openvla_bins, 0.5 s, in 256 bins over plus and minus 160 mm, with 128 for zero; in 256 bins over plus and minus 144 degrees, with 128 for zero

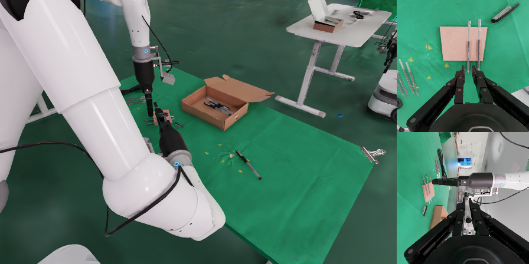R -134 -67 857, -34 -59 73, 1 -78 -63, 8. L -202 -81 1079, 0 77 63, 26 61 -75, 17. Camera 663, 0 -77 -63

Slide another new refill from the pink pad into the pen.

128 128 128 128 128 128 0 126 144 140 128 128 128 44
